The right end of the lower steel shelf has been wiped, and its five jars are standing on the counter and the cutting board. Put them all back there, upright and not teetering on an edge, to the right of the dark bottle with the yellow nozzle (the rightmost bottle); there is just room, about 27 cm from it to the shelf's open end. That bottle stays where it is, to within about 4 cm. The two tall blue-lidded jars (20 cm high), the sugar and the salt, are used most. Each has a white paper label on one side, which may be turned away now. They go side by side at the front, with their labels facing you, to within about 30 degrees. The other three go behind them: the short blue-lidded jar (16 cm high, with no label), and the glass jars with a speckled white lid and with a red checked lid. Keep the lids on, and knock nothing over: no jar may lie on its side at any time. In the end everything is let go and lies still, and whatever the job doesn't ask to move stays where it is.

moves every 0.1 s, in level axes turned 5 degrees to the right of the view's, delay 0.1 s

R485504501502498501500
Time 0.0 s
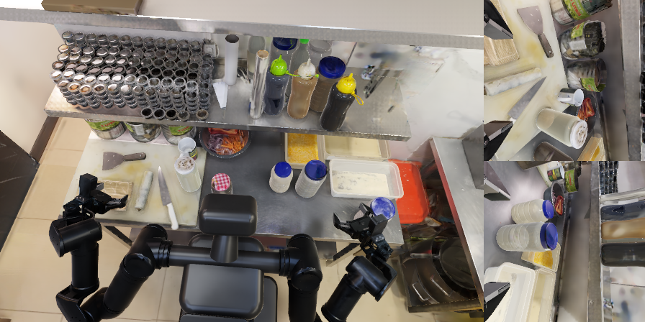C551 R611565279458526587591503542107e582582174 L397566275528560575594498466107e408571174

R470507501503496501500
R450512501504494502500e475486470
R439515502505493503500e486466451
R432522498504491504500
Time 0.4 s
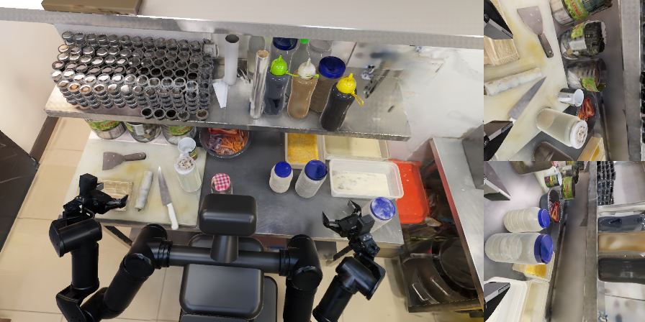C551 R598566281454519587588500547107e576580169 L397566275528560575594498466107e408571174

R429524497503490504500
R429522498504490505500e496477477
R429519499505490505500e498485486
R430521499504490505500
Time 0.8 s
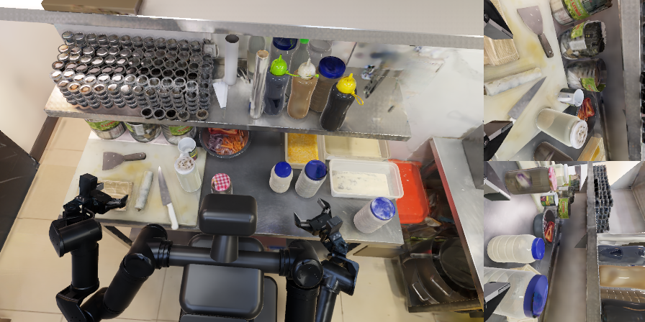C551 R571573282443510581582499558107e573569156 L397566275528560575594498466107e408571174

R431519500504491506500
R432517502504491506500e505504504
R432517503504491505500e515507509
R430519500501490503500
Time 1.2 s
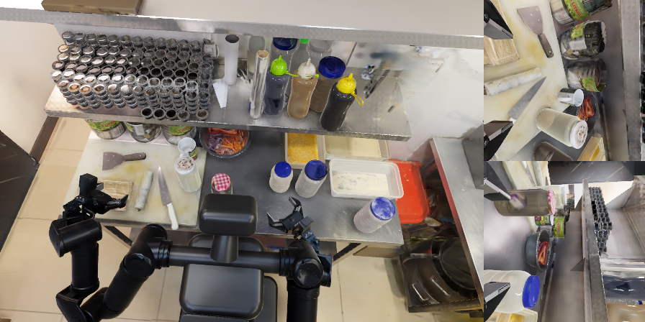C551 R544581282433502575575499567107e572570157 L397566275528560575594498466107e408571174

R430517501500491502500
R435514502500491502500e511518521
R438513503500492502500e516520525
R450511504500493500500
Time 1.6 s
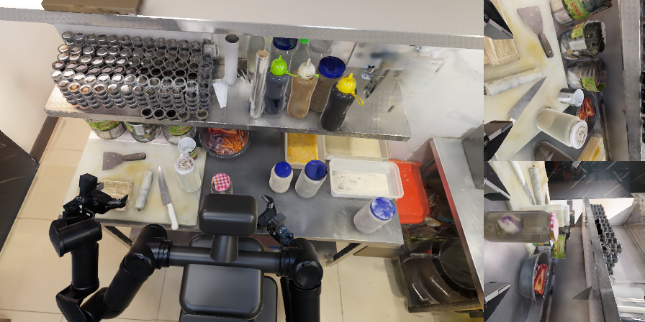C551 R518588283425500567567500575107e574575163 L397566275528560575594498466107e408571174

R462505509500495501500
R482501508e507511516
R494500504e511504509
R499502499
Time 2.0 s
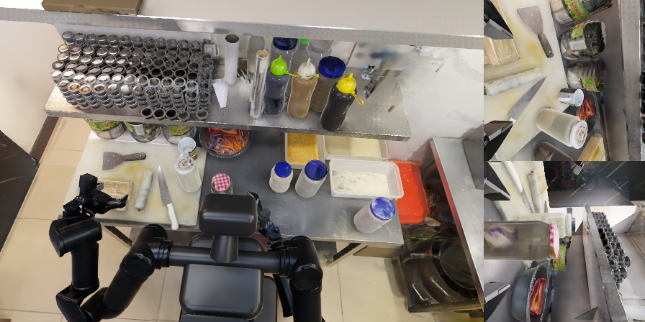C551 R506589286422499563563500578107e576581170 L397566275528560575594498466107e408571174

R499502499
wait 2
R489501508
R479501516
R474497521e502517530
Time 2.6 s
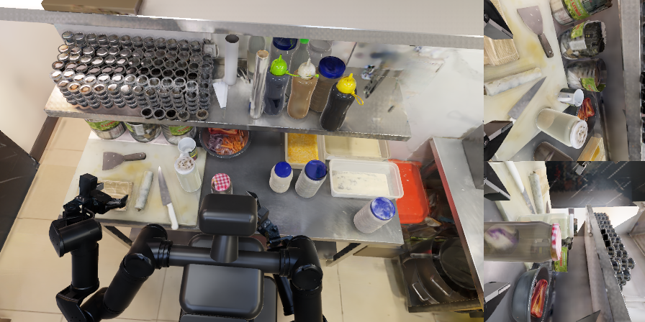C551 R503590287422501562562500578107e577582173 L397566275528560575594498466107e408571174

R475497521e508516533
R475498518
R476498518
R478497518e501511530
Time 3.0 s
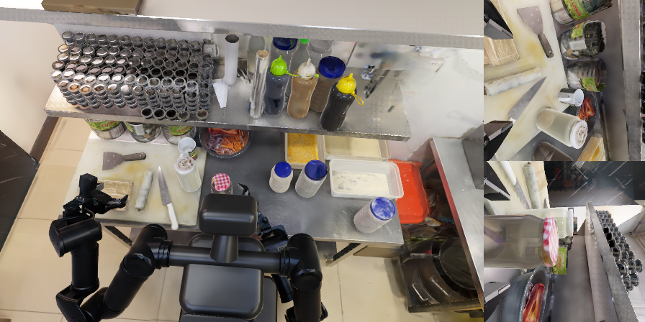C551 R494591295422500562562500578107e576588184 L397566275528560575594498466107e408571174

R478497518e506510534
R486498511501499499463
R493498505501500499463
R498499501501500500470e510500509
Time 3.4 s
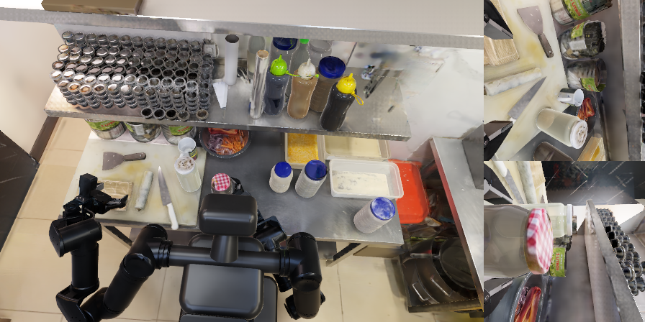C551 R487590300422500563563500578094e577591193 L397566275528560575594498466107e408571174

R499500500500500500484e510500508
R499500500500499499483
R500500500500500500483
hold
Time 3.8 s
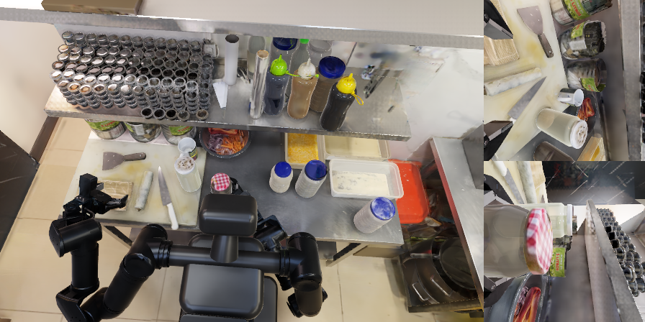C551 R487590300422500562562500578087e578591195 L397566275528560575594498466107e408571174

hold
hold
R502487500
R503474501
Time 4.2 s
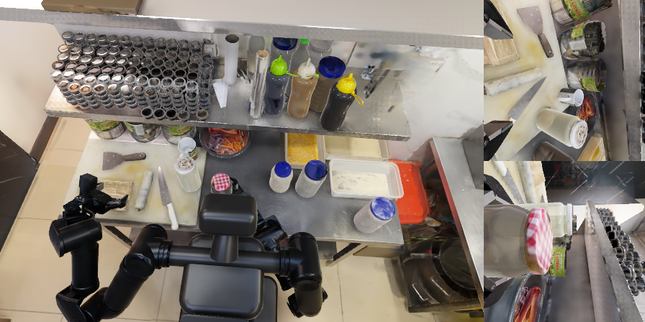C551 R487590300422501563563500578087e579591195 L397566275528560575594498466107e408571174

R517458505502499501490e519498511
R531446508503498502490e526497515
R543441513504498500490
R546437512504498501490
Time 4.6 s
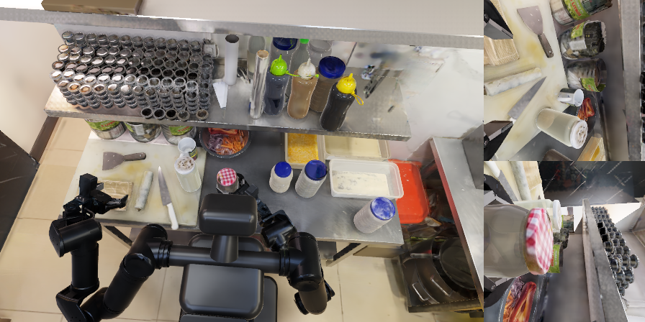C551 R495578302421503561561503579087e585591198 L397566275528560575594498466107e408571174

R549436513505499501490
R550437512504499500490
R552440512504499500490
R554440513505500500490
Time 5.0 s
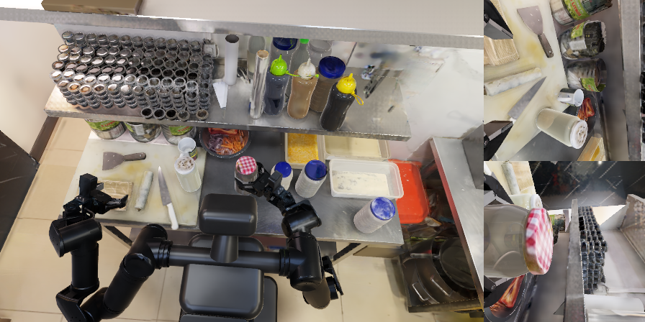C551 R513558306418503557557504582087e592589205 L397566275528560575594498466107e408571174

R558446514505503500490
R561449513505505500490
R564455511504507500490e518491522
R566458510504510500490e520489519
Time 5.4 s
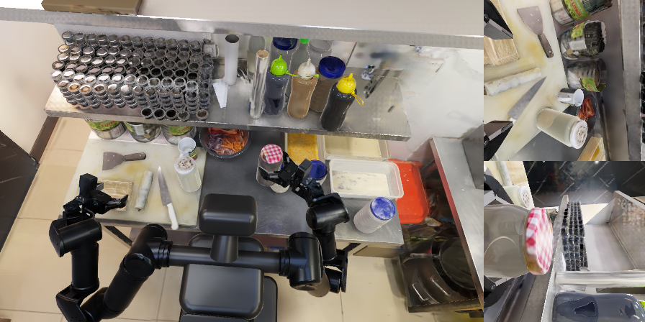C551 R536540310419502559559503581087e596588216 L397566275528560575594498466107e408571174

R568462510503512499490
R566462508503513499490
R566461507503513500490
R567460506503513500490
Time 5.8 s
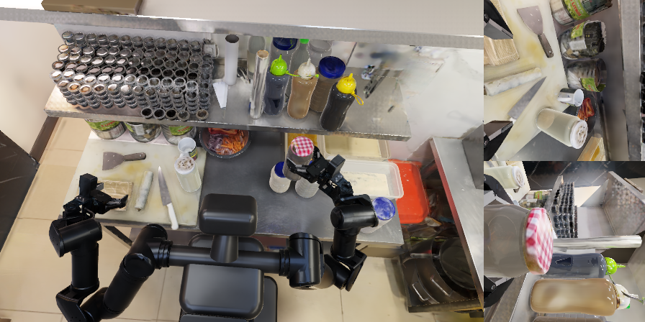C551 R561528313429502570570502571087e604583223 L397566275528560575594498466107e408571174

R567460506503514500490
R566460506503514500490e533472505
R564460507503513500490e536468499
R566462509502513499490
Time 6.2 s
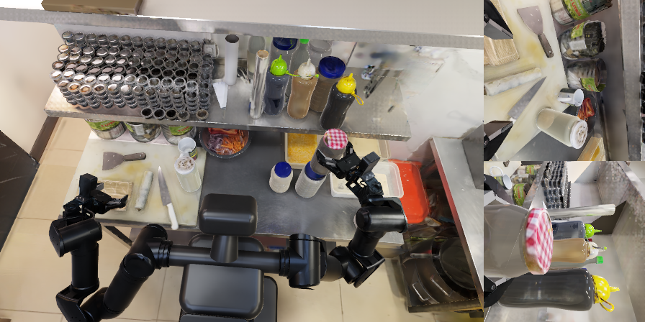C551 R587515315443501582582501557087e614574228 L397566275528560575594498466107e408571174

R562462514502513499490
R559460519502514500490
R544465521502511500490e524466502
R530471522502508500490e520469499
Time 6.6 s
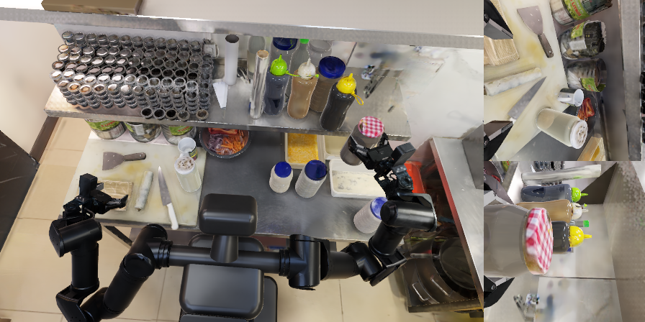C551 R611502322459501591591501541087e625562229 L397566275528560575594498466107e408571174

R514485513500504499490
R504494504
R499494499
R501495499
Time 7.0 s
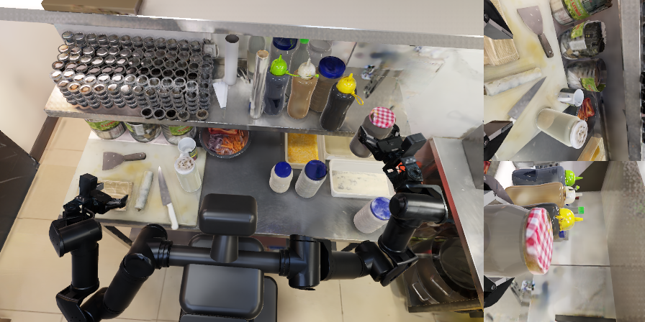C551 R616497327464502593593500536087e629555229 L397566275528560575594498466107e408571174

R501495499
R501495499
R501495499
R501496500
R500498500
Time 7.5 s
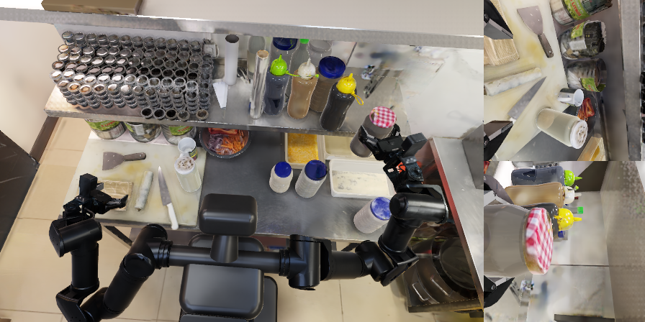C551 R616497327464501593593500536087e629555229 L397566275528560575594498466107e408571174

hold
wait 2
R507499514500502500490
R515498529500504500490
R520498549500507500490
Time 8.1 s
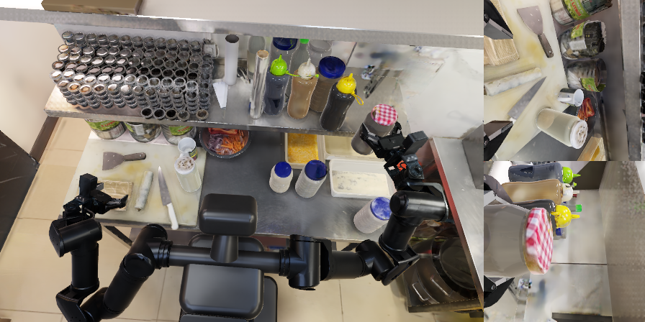C551 R618496330466500594594500534087e630553230 L397566275528560575594498466107e408571174

R521498561500508500490
R518499566499509500490
R517497568499510500490
R514495568500510500490
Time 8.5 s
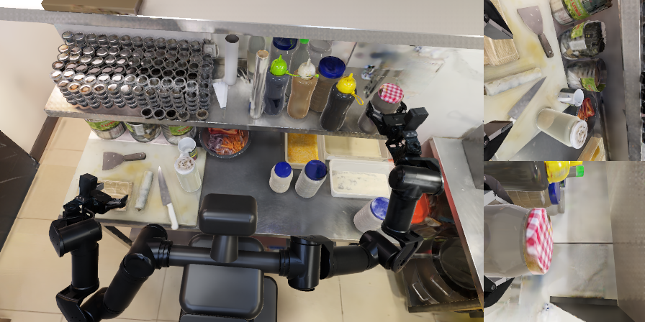C551 R627496355478500598598500522087e630545239 L397566275528560575594498466107e408571174

R513493568500510500490
R509493569501510500490
R507492569501511500490
R503497567501512501490
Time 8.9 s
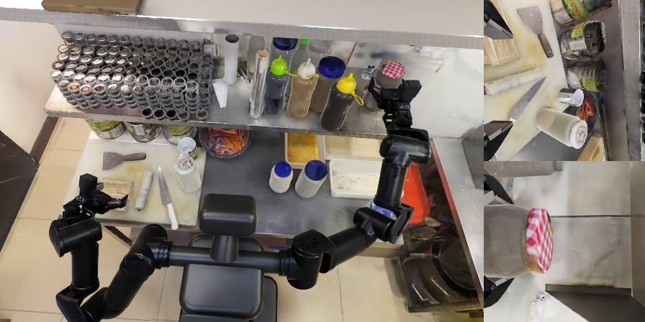C551 R634497382495501600600499505087e623536257 L397566275528560575594498466107e408571174

R500501566501513501490
R495505551501510501490
R491506537501508501490
R495507519501505501490
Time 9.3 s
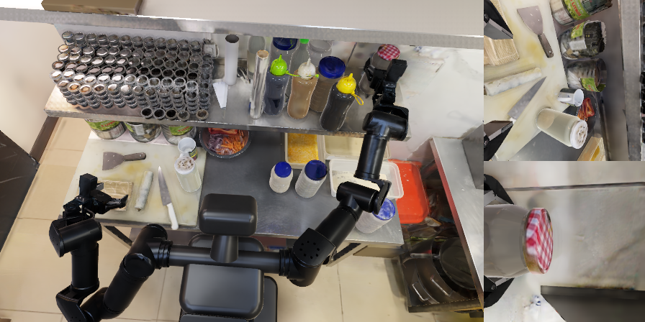C551 R636500405512501599599499488087e609528273 L397566275528560575594498466107e408571174

R495511508
R499507502500500500520
R500506501499501500520
R499503500499500500517
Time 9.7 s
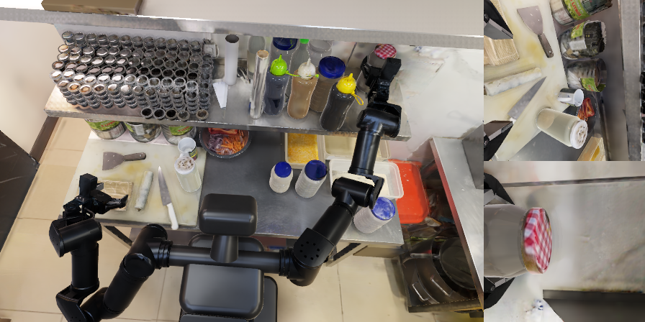C551 R635502409515499599599500485095e605527276 L397566275528560575594498466107e408571174

R498505501499500499506
R498505501
R498505501
R498505501
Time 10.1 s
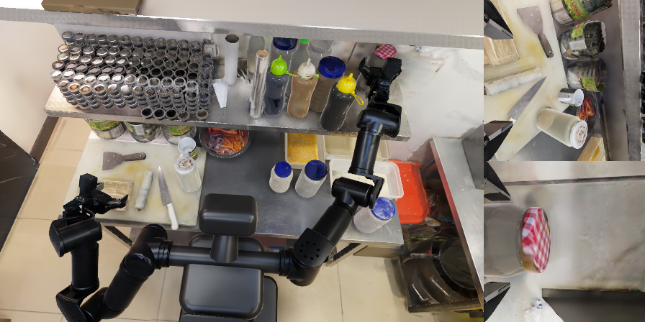C551 R636501409515499599599500485107e605527276 L397566275528560575594498466107e408571174

R498503500
R499502500
hold
hold
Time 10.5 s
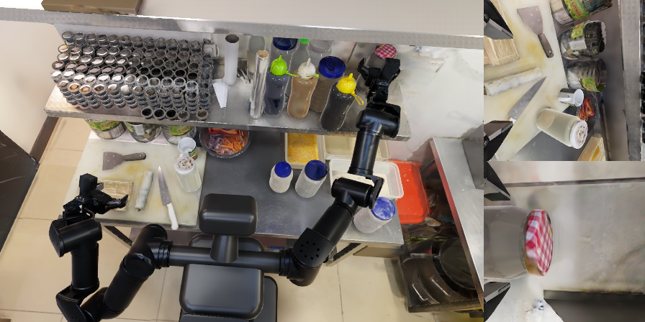C551 R635502409515500599599500485107e606528275 L397566275528560575594498466107e408571174

hold
R498500486
R496499473
R497500463
R497504460500499500500
R497512451500497500500
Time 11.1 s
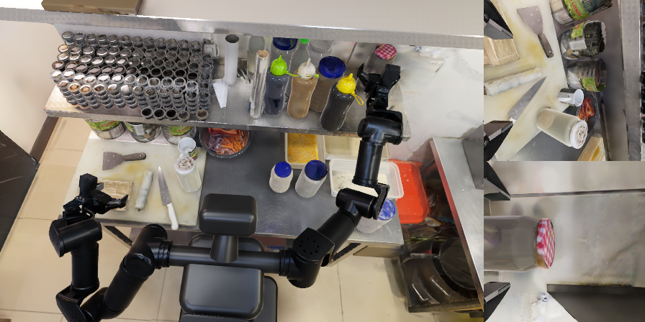C551 R633502398515500599599501485107e612537268 L397566275528560575594498466107e408571174

R498519443500496499500
R499526437499496498500
R497529435499496499500
R494531435499496499500e509539446
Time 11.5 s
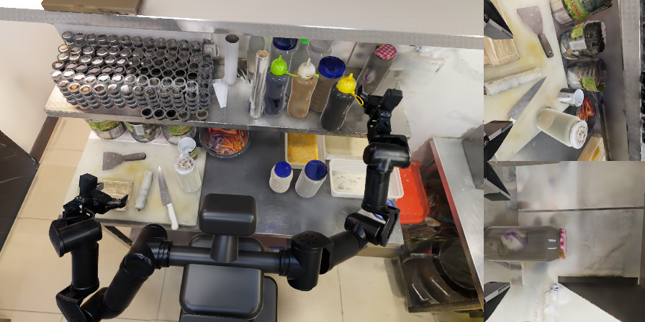C551 R631507375508499600600501492107e621550251 L397566275528560575594498466107e408571174

R491532436498496499500e500540448
R485533438498497500500
R481533440499498499500
R475538445
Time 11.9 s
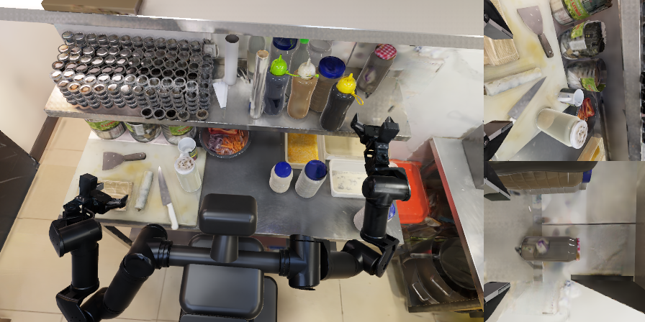C551 R625517350503499600600500497107e621565231 L397566275528560575594498466107e408571174

R470541448
R467545453
R466547457
R463550460499501501500
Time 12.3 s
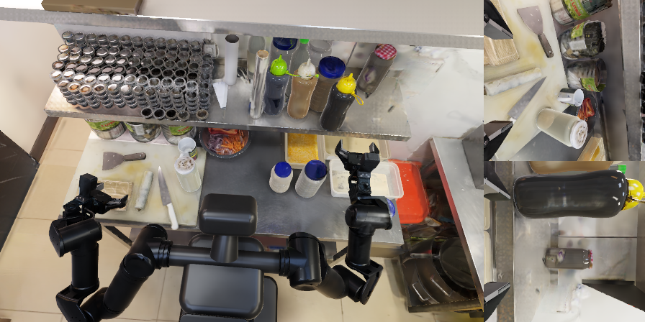C551 R614532331503499600600499497107e611578209 L397566275528560575594498466107e408571174

R462551461
R458552462498501501500
R458552463497501501500
R454552465497501502500
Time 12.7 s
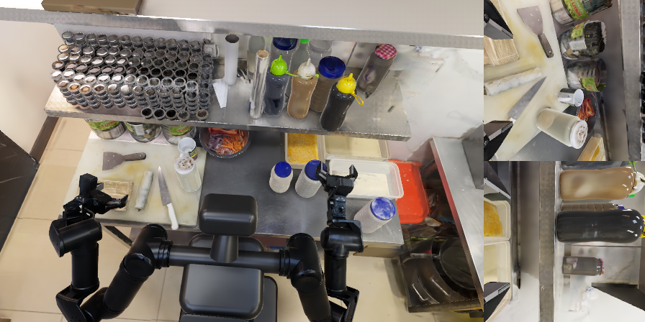C551 R599549316506497600600498494107e595582185 L397566275528560575594498466107e408571174

R453552467497501502500e482470443
R449553473497500503500e495471458
R447557477496499502500
R446556483496498502500
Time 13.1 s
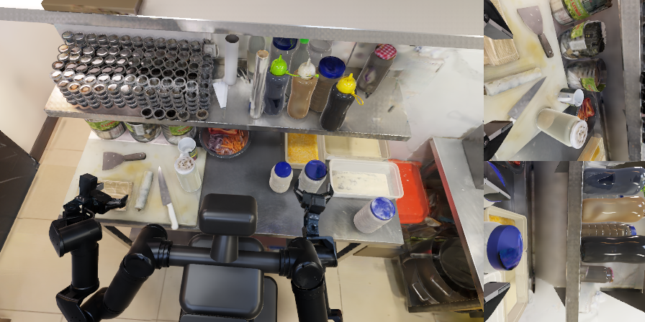C551 R581566305508497600600498491107e587575166 L397566275528560575594498466107e408571174

R446553488497499502500e500501501
R448549493e505508511
R446546496499497501500
R461533505499497501500
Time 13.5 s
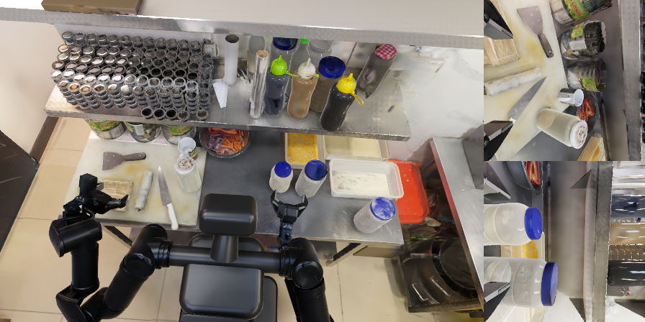C551 R561585300508499600600499492107e585575165 L397566275528560575594498466107e408571174

R476523513
R490508511e507511518
R497503505e511505511
R498501502
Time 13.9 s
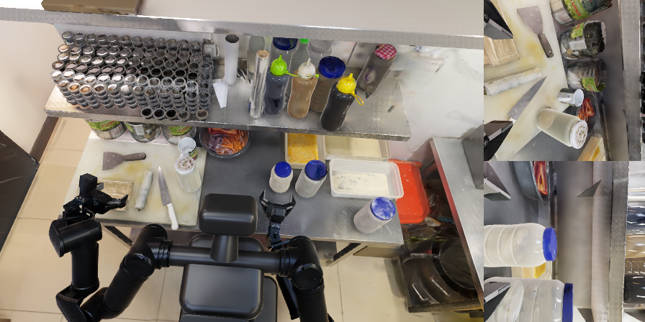C551 R553593303507500600600500493107e583579171 L397566275528560575594498466107e408571174

R499502500
hold
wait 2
R506501512
R510501523
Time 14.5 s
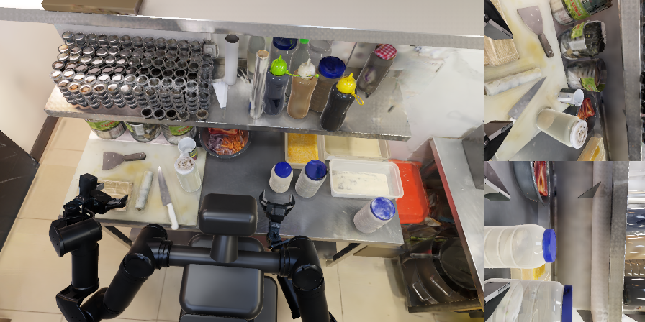C551 R553593304506501600600500494107e584580172 L397566275528560575594498466107e408571174

R510497530
R506497530e510513530
R504496530e511512532
R502496530
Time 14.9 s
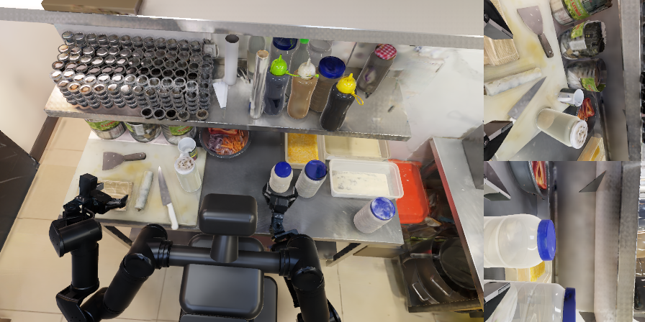C551 R556594314507501600600500493107e586584181 L397566275528560575594498466107e408571174

R501496530
R502497529
R502496519502500500470
R501497509501500500470e509501512
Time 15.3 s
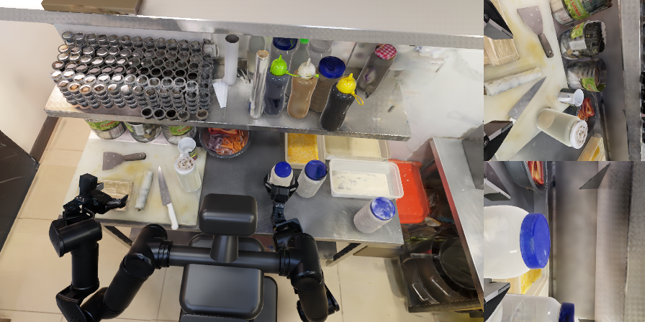C551 R556594325506501600600500494104e586588190 L397566275528560575594498466107e408571174

R500499503500500500477e509499507
R499499501500500500485
R500499500500500500485
R500499500500500500485
